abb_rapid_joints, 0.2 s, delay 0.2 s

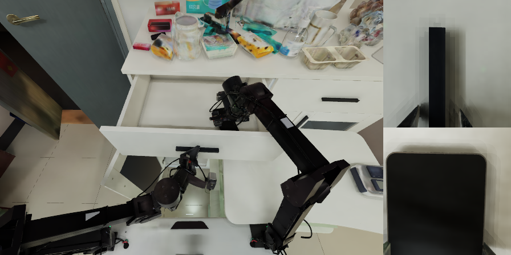R joints 22 109 111 -71 4 10, 412 -156 458, 33 6 -94, 19 -98 0, 74. L joints -70 79 40 35 -41 89, 254 -26 504, 88 -47 -10, -8 5 -100, 33. Camera 25 -7 993, 55 0 -83, -1 -100 0
T_ROB_R: MoveAbsJ [22.0,108.9,111.3,-71.3,4.4,9.6], vmax, fine, tool0;
T_ROB_R: g_MoveTo 74.0;
T_ROB_L: MoveAbsJ [-69.9,78.6,40.1,35.0,-41.4,89.1], vmax, fine, tool0;
T_ROB_L: g_MoveTo 33.0;

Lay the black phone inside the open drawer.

T_ROB_R: MoveAbsJ [21.9,108.1,108.6,-69.4,4.4,9.6], vmax, fine, tool0;
T_ROB_R: g_MoveTo 33.0;
T_ROB_L: g_MoveTo 33.7;
